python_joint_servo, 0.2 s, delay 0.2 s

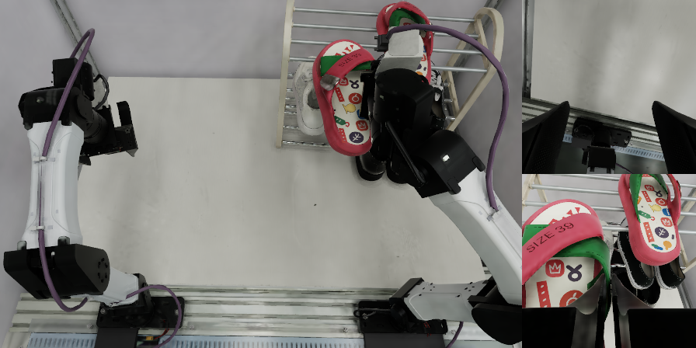R joints 39 73 94 -35 45 3, 331 -183 452, 98 -10 -17, -8 -99 12, 4. L joints 7 83 97 -80 -5 -7, 278 357 281, 41 12 -90, 27 -96 0, 86. Camera -170 26 975, 50 1 -86, 2 -100 0
right.servo_j([0.685, 1.275, 1.637, -0.607, 0.781, 0.056])
right.gripper.move(0.004)
left.servo_j([0.124, 1.451, 1.700, -1.394, -0.082, -0.117])
left.gripper.move(0.086)

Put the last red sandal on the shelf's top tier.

right.servo_j([0.494, 1.453, 1.805, -0.560, 0.546, -0.057])
right.gripper.move(0.000)
left.gripper.move(0.087)
